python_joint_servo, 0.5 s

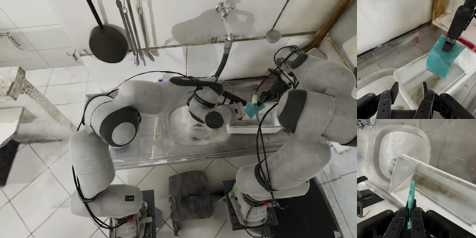R joints -9 5 -22 -126 25 105 -57, 421 -440 212, -12 51 -85, 20 -83 -52, 7. L joints -5 30 -52 -116 99 157 -93, 400 -290 217, 50 -49 -71, -67 -74 4, 50. Camera -104 36 1135, 47 -3 -88, -11 -99 -2
right.servo_j([-0.149, 0.094, -0.388, -2.191, 0.432, 1.838, -0.997])
right.gripper.move(0.007)
left.servo_j([-0.088, 0.527, -0.916, -2.027, 1.734, 2.742, -1.620])
left.gripper.move(0.050)

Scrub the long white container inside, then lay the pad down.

right.servo_j([-0.145, -0.110, -0.367, -2.429, 0.220, 2.185, -0.639])
right.gripper.move(0.000)
left.servo_j([-0.211, 0.587, -0.897, -1.962, 1.389, 2.422, -1.678])
